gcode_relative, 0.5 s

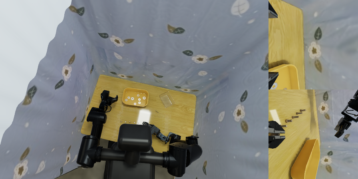R 239 -90 36, 56 80 -21, 82 -58 0, 6. L 458 219 161, 80 -15 -58, -18 -98 1, 107. Camera 64 6 1420, 34 1 -94, 8 -100 2

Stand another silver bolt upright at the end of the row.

T1 G91 G1 X0.4 Y0.1 Z-6.1 A0.4 B0.0 C0.1 S0.8
